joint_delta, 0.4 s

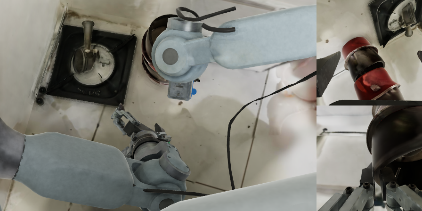R joints 11 65 -81 97 -44 -19 -75, 484 -101 236, 43 -21 -88, 35 93 -5, 8. L joints 4 -69 97 -108 88 -10 83, 352 51 171, 64 3 -77, 52 72 47, 100. Camera 105 53 1209, 24 -5 -97, -20 -98 0

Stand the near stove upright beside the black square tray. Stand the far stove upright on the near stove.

R523519476479533491521492 L500500500500500500500501
